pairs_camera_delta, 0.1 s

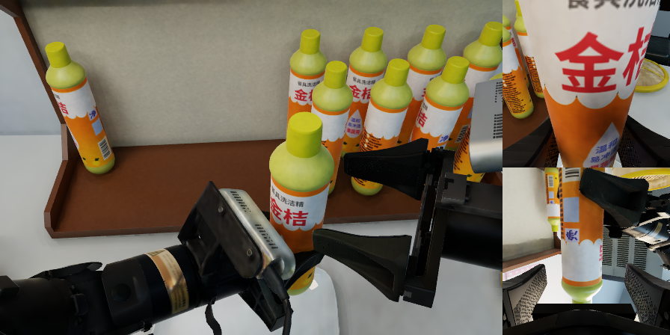R 78 28 353, -90 -17 39, -40 66 -64, 83. L 48 74 434, 84 -17 52, 50 62 -61, 42. Camera 550, -1 -69 -72

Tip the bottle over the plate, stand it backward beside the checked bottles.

R: position x=-33 y=-12 z=+20 rotation rx=-0.5 ry=+1.8 rz=+0.5 grip=+1 | L: position x=+0 y=+0 z=+0 grip=-42
